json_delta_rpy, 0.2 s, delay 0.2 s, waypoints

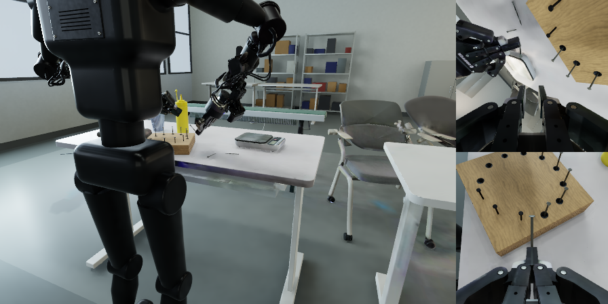R 320 -64 88, 11 64 -76, 99 -11 6, 1. L 332 43 159, 45 -70 -56, 34 71 -62, 19. Camera -575 -596 339, 87 39 -31, 41 -91 0

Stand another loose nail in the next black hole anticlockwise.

{"right": {"position": {"x": 3.1, "y": 67.5, "z": 38.7}, "rotation": {"roll": 7.8, "pitch": 1.2, "yaw": -15.7}, "grip": 0.00}, "left": {"position": {"x": -0.4, "y": -1.0, "z": -0.2}, "rotation": {"roll": 0.0, "pitch": 0.1, "yaw": 0.1}, "grip": 0.23}}
